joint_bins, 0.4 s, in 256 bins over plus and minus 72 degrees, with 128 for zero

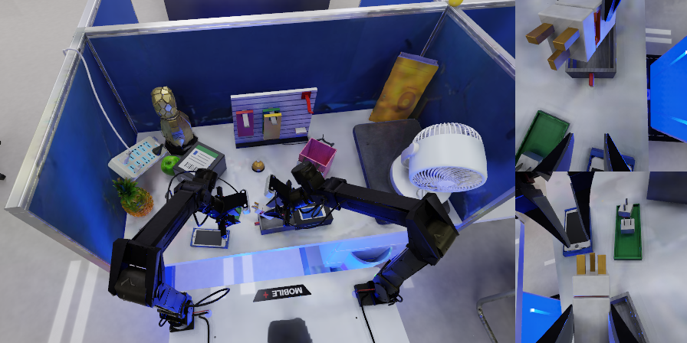R joints 36 92 56 -13 -35 -21, 262 16 131, 7 78 -62, 95 -24 -20, 26. L joints -20 87 58 -47 31 65, 257 118 106, 1 -56 -83, -100 -4 1, 25. Camera -131 96 939, 56 -7 -83, -12 -99 0

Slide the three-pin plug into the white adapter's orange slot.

132 144 153 89 150 94 0 128 128 128 128 128 128 70
